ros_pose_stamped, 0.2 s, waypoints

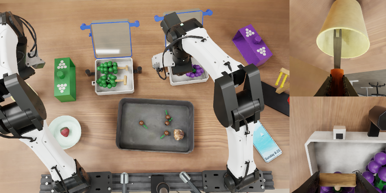R 396 -93 67, -1 -8 -100, 99 11 -1, 36. L 320 469 144, -36 41 -84, -64 -76 -10, 14. Camera 28 34 902, 30 0 -95, -2 -100 -1
right_pose: {position: {x: 0.3959, y: -0.0931, z: 0.0671}, orientation: {x: 0.667, y: 0.744, z: -0.030, w: 0.023}}
right_gripper: {position: 0.0360}
left_pose: {position: {x: 0.3200, y: 0.4686, z: 0.1436}, orientation: {x: -0.906, y: 0.315, z: 0.246, w: 0.139}}
left_gripper: {position: 0.0145}

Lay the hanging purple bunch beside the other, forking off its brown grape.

right_pose: {position: {x: 0.3925, y: -0.0869, z: 0.0496}, orientation: {x: 0.673, y: 0.739, z: -0.034, w: 0.013}}
right_gripper: {position: 0.0341}
left_pose: {position: {x: 0.3174, y: 0.4680, z: 0.1096}, orientation: {x: -0.909, y: 0.310, z: 0.247, w: 0.125}}
left_gripper: {position: 0.0000}
